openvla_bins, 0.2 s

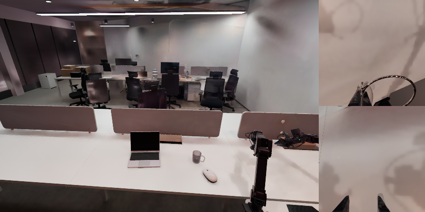R 1064 347 1343, -42 42 81, 85 49 19, 27. L 901 423 1257, 59 79 15, 79 -60 9, 2. Camera 976, 0 -92 -38

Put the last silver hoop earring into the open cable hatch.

90 131 114 118 120 141 80 131 120 148 104 94 102 0
